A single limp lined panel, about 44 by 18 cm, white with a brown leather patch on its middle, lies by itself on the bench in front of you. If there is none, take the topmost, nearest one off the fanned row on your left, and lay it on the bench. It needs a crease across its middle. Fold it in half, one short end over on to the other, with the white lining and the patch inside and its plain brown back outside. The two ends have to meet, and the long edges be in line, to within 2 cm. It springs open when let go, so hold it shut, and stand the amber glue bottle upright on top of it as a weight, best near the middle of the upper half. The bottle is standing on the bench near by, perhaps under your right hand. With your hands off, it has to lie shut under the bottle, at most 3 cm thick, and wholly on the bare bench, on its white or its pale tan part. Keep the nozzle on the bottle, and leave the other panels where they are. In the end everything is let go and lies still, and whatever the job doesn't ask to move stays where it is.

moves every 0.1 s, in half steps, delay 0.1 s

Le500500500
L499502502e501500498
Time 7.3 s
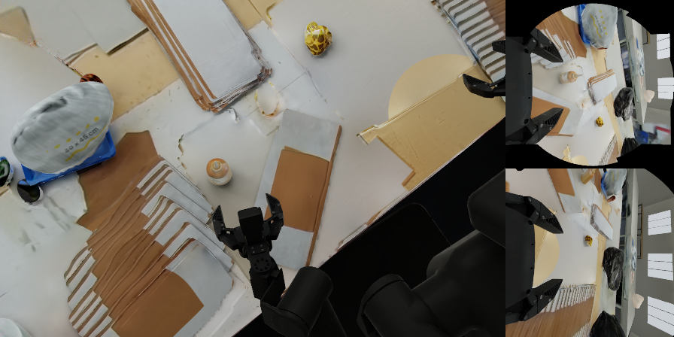C578 R634796379442557558569497572108e694785271 L494801295480560577597500525108e558787193

L500506504501498503500e504498498
L500510507e506498494
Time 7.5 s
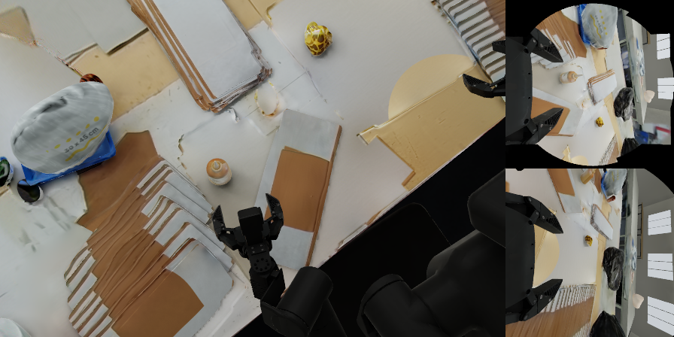C578 R634796379442557558569497572108e694785271 L494801295479560577597502525108e559787193

L506514509499496502500e507496493
L504514509501494503500e508496491
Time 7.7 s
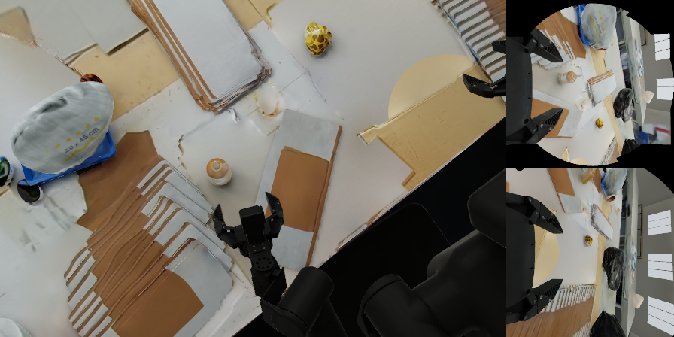C578 R634796379442557558569497572108e694785271 L493802296477560577596502527108e559787192

L507514511501494503500e511496490
L505518510501492503500e512494489
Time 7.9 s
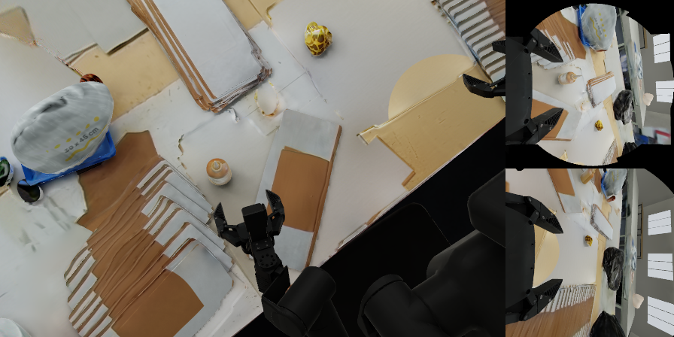C578 R634796379442557558569497572108e694785271 L494803297474559577595504530108e560786192

L510518514503492502500e515494488
L510520511503490502500e516492486
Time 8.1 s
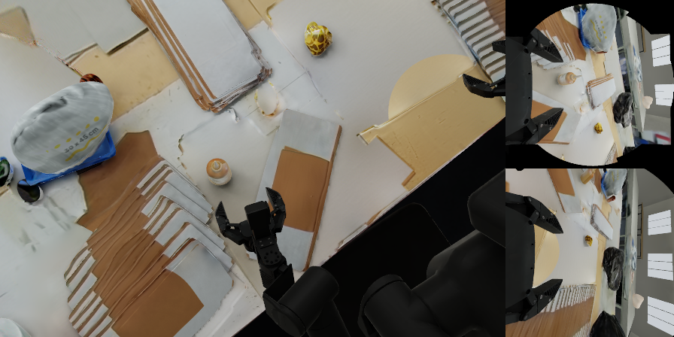C578 R634796379442557558569497572108e694785271 L494804299471557577594505533108e561786190

L512522507502488501500e516492486
L513524506503486499500e516492486
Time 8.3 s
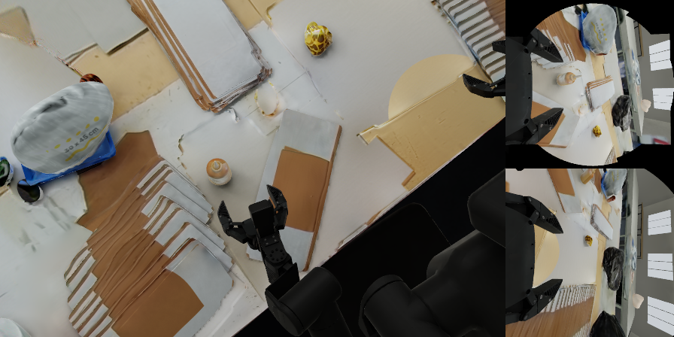C578 R634796379442557558569497572108e694785271 L495806300465556575592505539108e563785189

L514522504503484499500e516492486
L514524497501482498500e516490486
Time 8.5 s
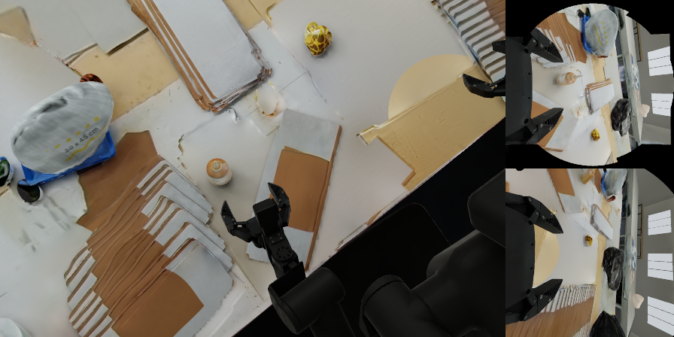C578 R634796379442557558569497572108e694785271 L495808300461555574590505543108e564784187

L518524494500480496500e516490486
L517528487500478493500e517490484
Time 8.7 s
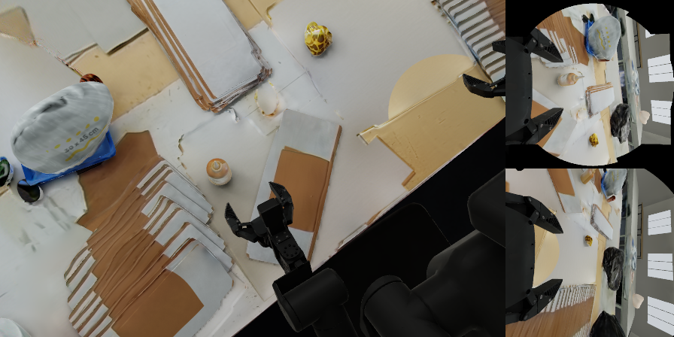C578 R634796379442557558569497572108e694785271 L497810299455555570585504552108e566783186

L518528483500478493500e519488484
L519532477498476492500e519488484
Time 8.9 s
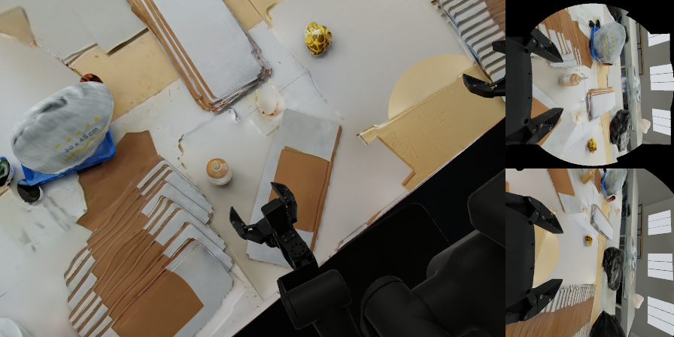C578 R634796379442557558569497572108e694785271 L498812298451556567582503557108e567782184

L523534470496474491500e519486484
L525536464495474490500e518486483
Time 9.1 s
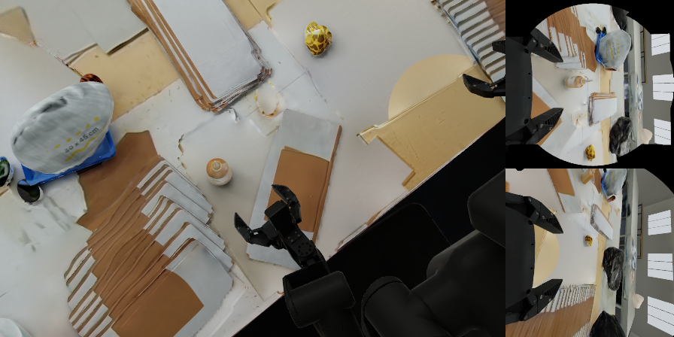C578 R634796379442557558569497572108e694785271 L499815295446558561576501565108e569781183

L528538459491474488500e517486484
L530538452490472486500e516488486
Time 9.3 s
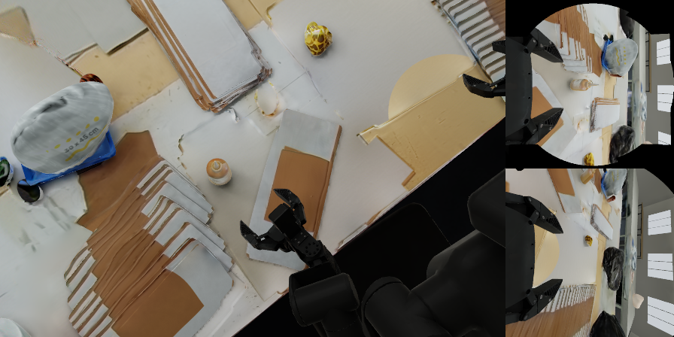C578 R634796379442557558569497572108e694785271 L502819289442563552567500575108e571779181

L532536449490474486500e518486486
L537540445488474485500e518484486
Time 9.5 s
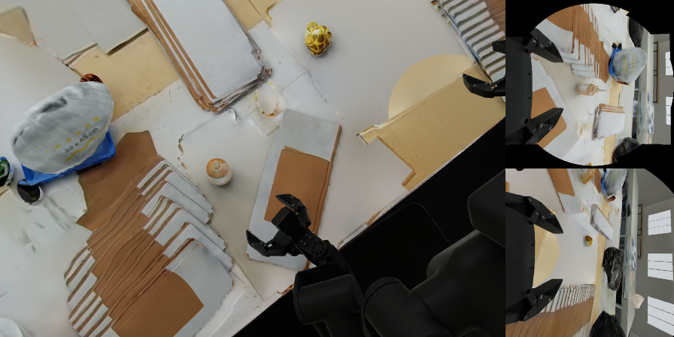C578 R634796379442557558569497572108e694785271 L505823283440568543559500581108e573778180

L536538442485474486500e516486486
L540536443485478486500e515486488
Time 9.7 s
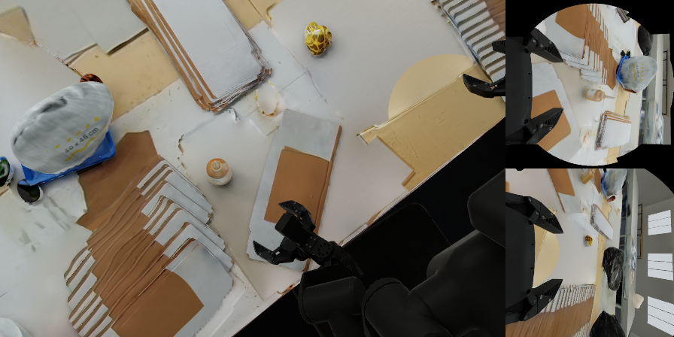C578 R634796379442557558569497572108e694785271 L508826279440571536552502585108e574777179

L539532444485480486500e516486486
L539530444485480486500e514488490
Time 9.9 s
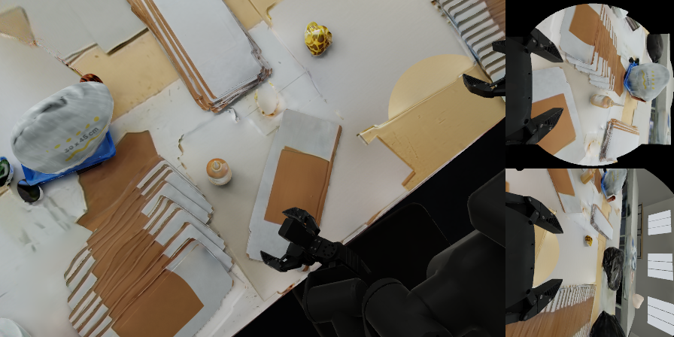C578 R634796379442557558569497572108e694785271 L513829271441577525544505590108e575776177

L536524449486482489500e511488490
L536522454487486490500e511490490
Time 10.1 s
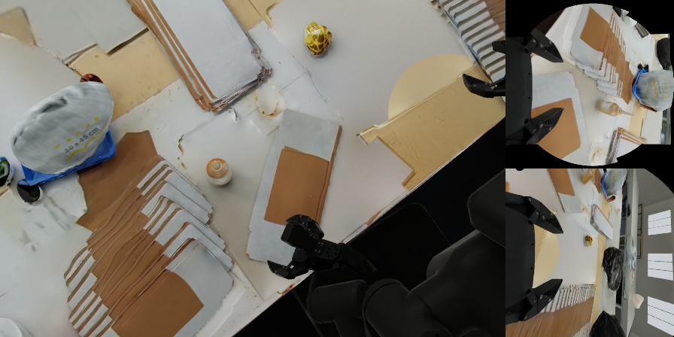C578 R634796379442557558569497572108e694785271 L515831267442579519540507592108e576775177

L531518461489490491500e510490492
L526514466489490491500e508494495
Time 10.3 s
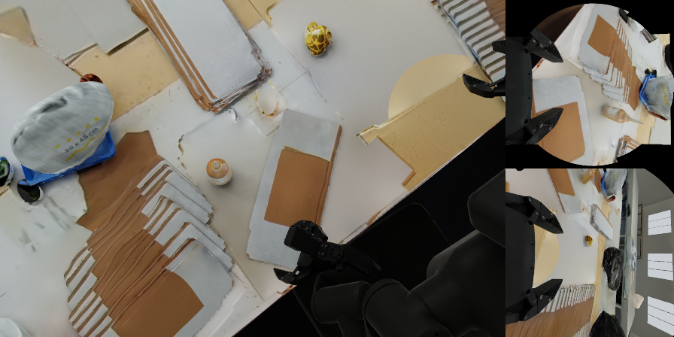C578 R634796379442557558569497572108e694785271 L519833262445582512536510593108e577774176

L519510477493492493500e504498498
L512506489498496496500e504498498
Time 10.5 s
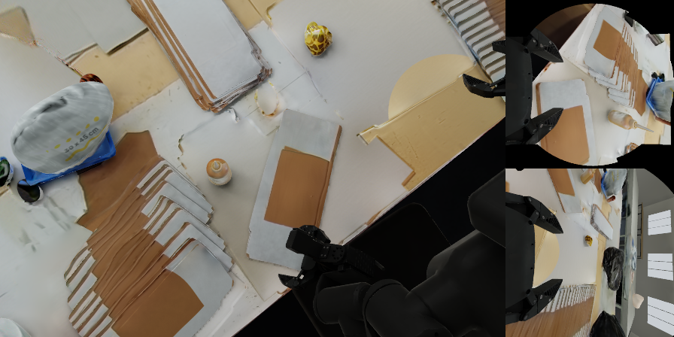C578 R634796379442557558569497572108e694785271 L520834261446584509534511593108e577773175

L506504494e503498499
L504502498
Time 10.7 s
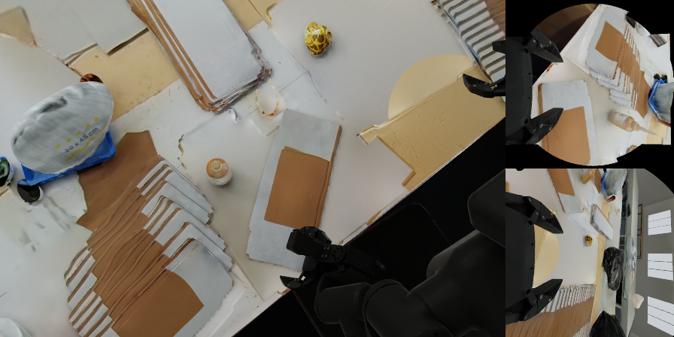C578 R634796379442557558569497572108e694785271 L521834260446584509534511594108e577773175

hold
hold
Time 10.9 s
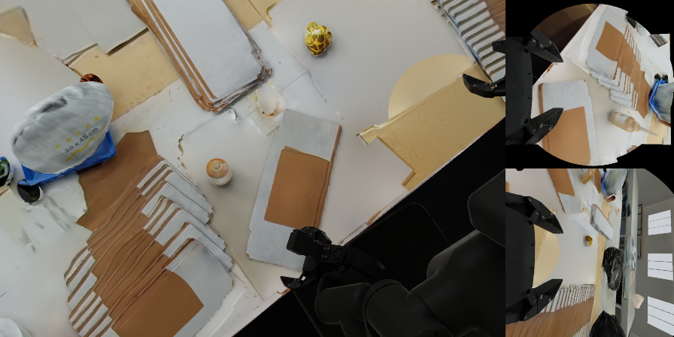C578 R634796379442557558569497572108e694785271 L521834260446584509533511594108e578773175

hold
L493514496497500501482
L483528494497500501482
L475536494497498501465e464504497
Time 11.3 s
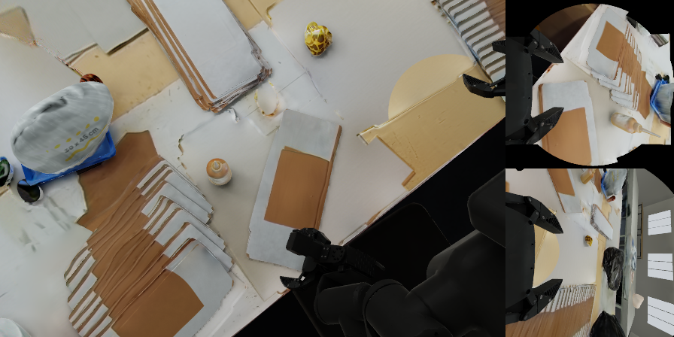C578 R634796379442557558569497572108e694785271 L520837260447584508534512593097e576773175

L472536492496498502474e458504495
L475538494496500502465
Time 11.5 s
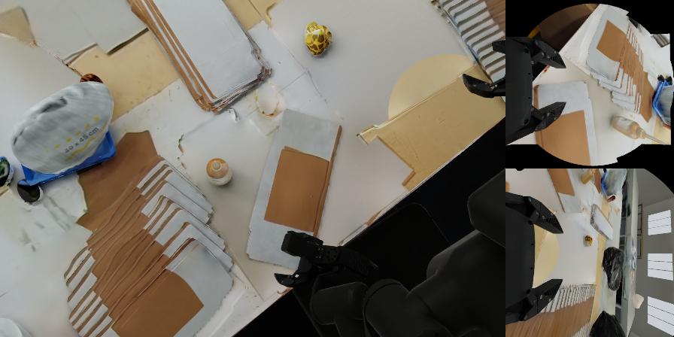C578 R634796379442557558569497572108e694785271 L517841259446584506532514594075e573774175

L476538497497500501476
L479534496497500501471
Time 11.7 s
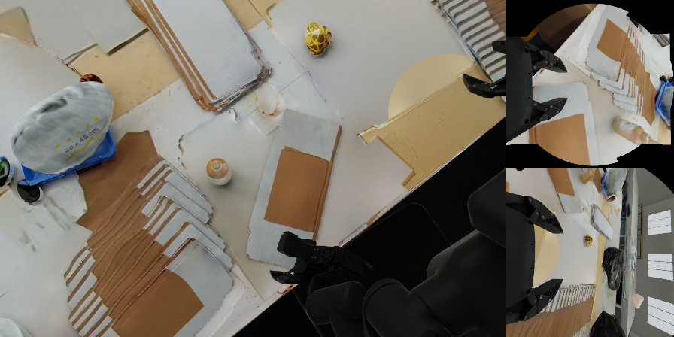C578 R634796379442557558569497572108e694785271 L515845258446584506533514593056e571775176

L477530495499498502481e473504502
L483526497499498502488e472502499
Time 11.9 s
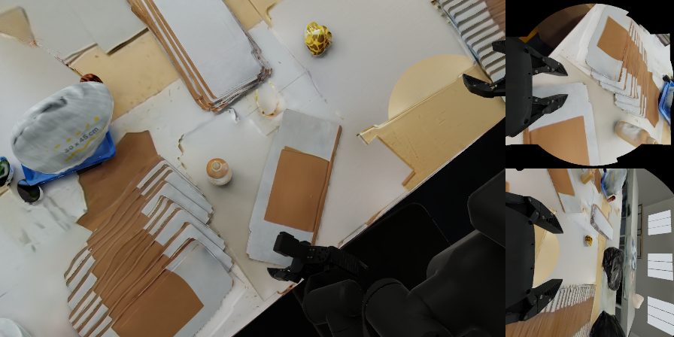C578 R634796379442557558569497572108e694785271 L513848258446584505531515594041e569775176

L490524501
L498512503500502500479
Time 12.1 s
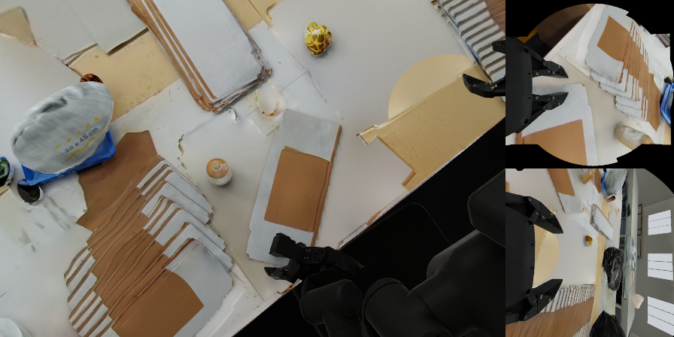C578 R634796379442557558569497572108e694785271 L512850258446584504531515594038e567775176

L499504502500500500480
L498502499500500500467
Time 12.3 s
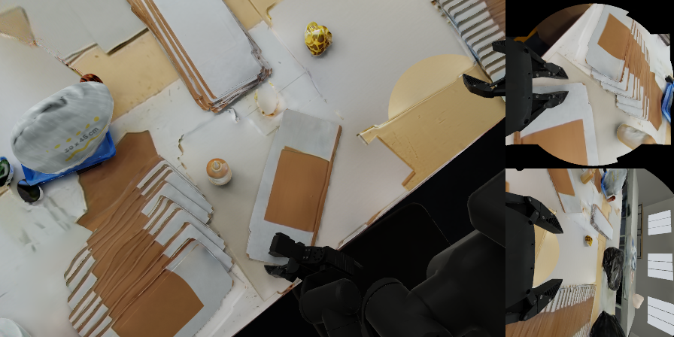C578 R634796379442557558569497572108e694785271 L512851258446584505532515594018e567776176

L498502499500500500476e488498497
L498502499500500500487e488498497
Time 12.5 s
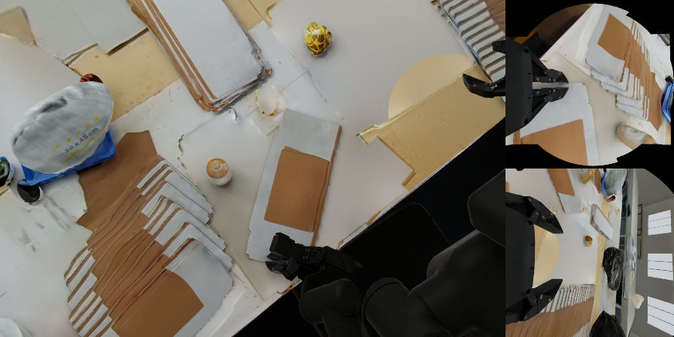C578 R634796379442557558569497572108e694785271 L512851258446584505532515594009e566775176

L499500497499500502491
L498500499500500500491
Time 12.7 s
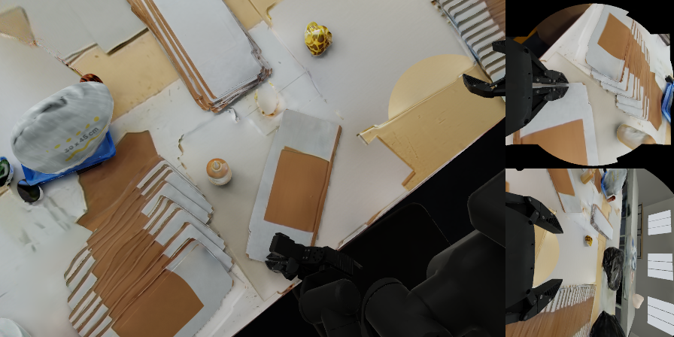C578 R634796379442557558569497572108e694785271 L512851258445584505532515594009e566775176

L501502498500500500491
hold
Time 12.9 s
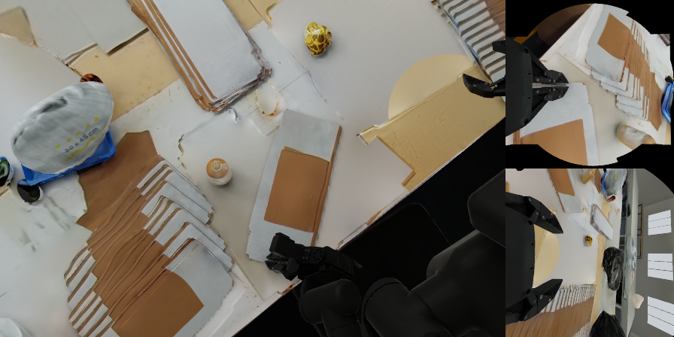C578 R634796379442557558569497572108e694785271 L512851258446584505532515594009e566775176

hold
hold
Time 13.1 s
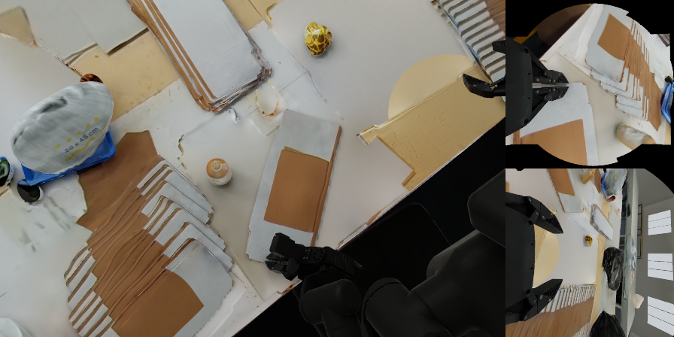C578 R634796379442557558569497572108e694785271 L512851258445584505532515594009e566775176

hold
L501474503508500495491
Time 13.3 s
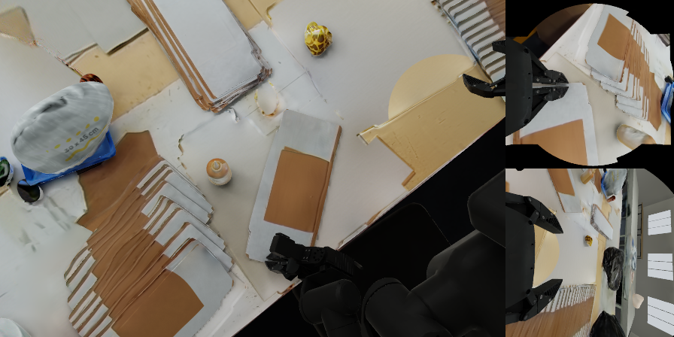C578 R634796379442557558569497572108e694785271 L512851258445584505532515594009e566775175

L502448504516500493491
L499418513528500494491
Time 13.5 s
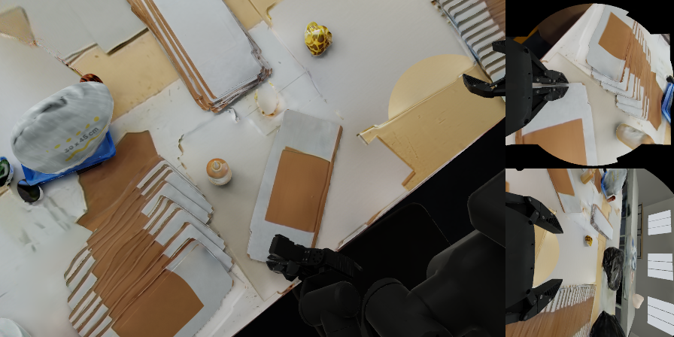C578 R634796379442557558569497572108e694785271 L512846258448585510532509594009e566772173

L501404517534500491491
L501404522536500492491
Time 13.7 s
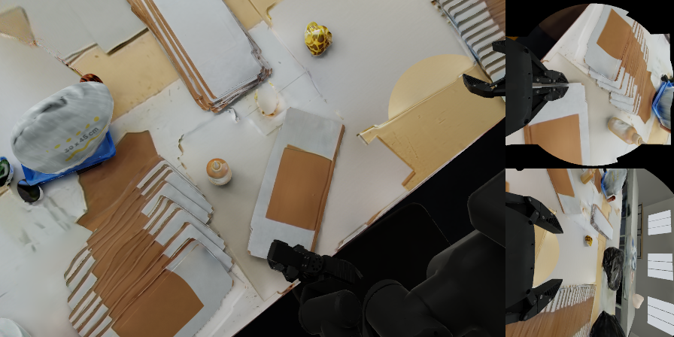C578 R634796379442557558569497572108e694785271 L513835261453585523532492594009e567765167

Re517492503 L503410525534500491491
R483510497500492500494e527486502 L504420531535498489491e502448466
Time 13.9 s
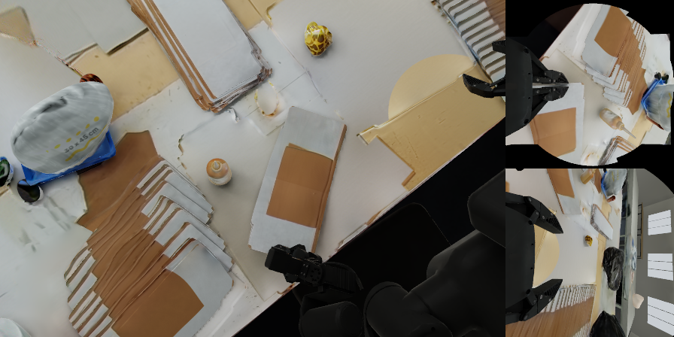C578 R633796379441557558569498572108e695785271 L514828264456584532532482593009e567761164

R471522494500484500494 L504426535537498490491e504452472
R450534486498478503486 L509436539534500491491
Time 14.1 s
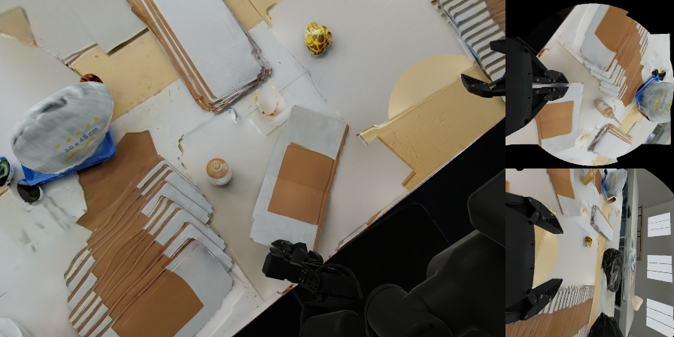C578 R629798379437556554564497577103e697783272 L515819269460580545530465589009e568756161

R442538483498474503488 L510438544534500491491
R441540482498474503483 L512436560535500489491
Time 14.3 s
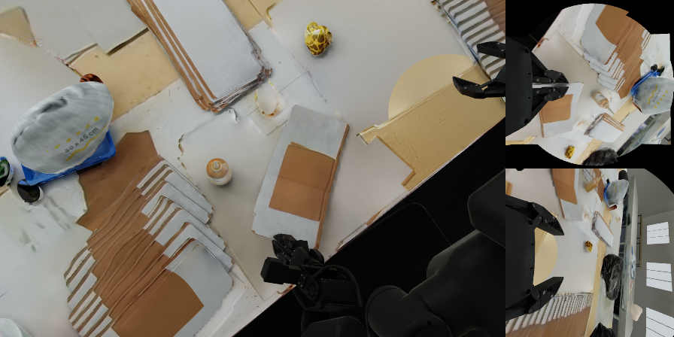C578 R625801378433556549558498581096e699783272 L516815273462576553529455585009e569755160

R441538482498474503488e529486530 L517434572535498489491
R441538482498474503484e526486537 L520436590530498493491
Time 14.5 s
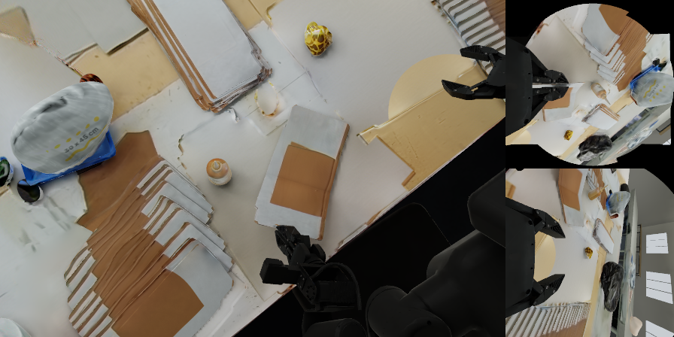C578 R617805376427555541548499588084e702781276 L518808281466570563526443578009e570758162

R445538487499474502489 L526442603525500494491e468570544
R441536485498474503485 L530452615523502493491e459586562
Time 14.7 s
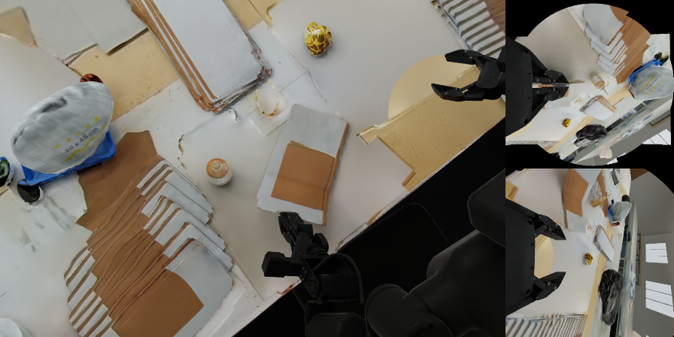C578 R612809374423555533539499592076e703781280 L521803291467566568524436573009e567765167

R440534486498474503489 L534462620523502493491
R440536486499474502484 L533480622514502497491
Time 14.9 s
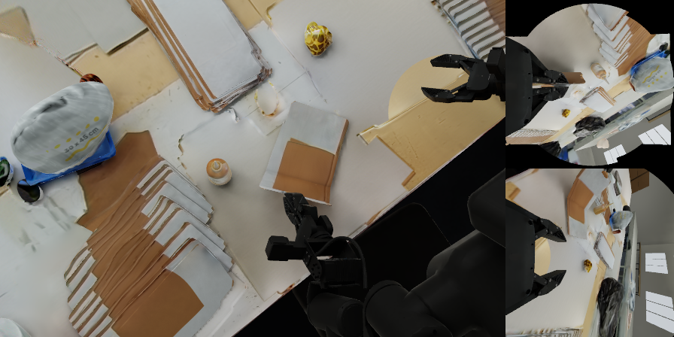C578 R607812373421554527532500595070e703781283 L523801300468562571523432570009e565772173

R441534489501474503488 L536492621
R441532489500474504484 L536502624500502500491e467580628
